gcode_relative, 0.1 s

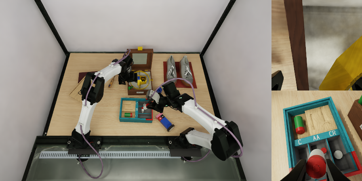R 196 -89 145, 15 70 -70, 96 -28 -8, 25. L 426 29 44, 9 -31 -95, 0 -95 31, 89. Camera -179 -1 961, 50 -1 -86, 0 -100 1

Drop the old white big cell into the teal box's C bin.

T1 G91 G1 X-10.5 Y-1.3 Z-10.8 A1.2 B0.3 C0.4 S0.0
T2 G91 G1 X0.0 Y0.0 Z0.0 A0.0 B0.0 C0.0 S89.0
